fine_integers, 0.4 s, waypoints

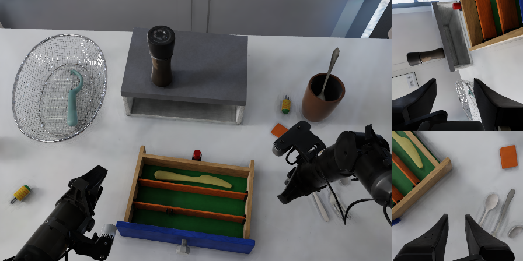R 322 -206 99, 17 20 -96, 67 -75 -3, 24. L 284 180 143, 88 -35 -33, -23 28 -93, 54. Camera 5 7 861, 49 -1 -87, 2 -100 3
32189,-20622,9913,-28012,-10600,-3535,2373,28428,17964,14326,-10147,18326,-11592,5384

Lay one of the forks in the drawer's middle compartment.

34144,-31061,9268,-30386,-5829,-2687,2356,28441,17959,14332,-10133,18323,-11571,5450
